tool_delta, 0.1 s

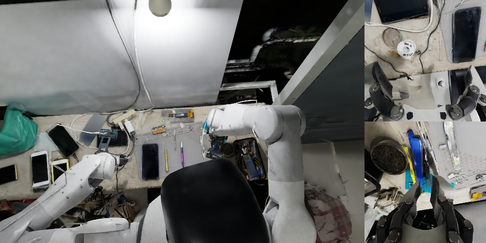R 145 1307 368, 0 100 0, -96 0 30, 16. L -282 1213 260, 2 94 34, 100 0 -6, 126. Camera 1364, -1 95 32, 100 1 0

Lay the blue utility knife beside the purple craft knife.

R492494499500500501499 L500500500500500500501
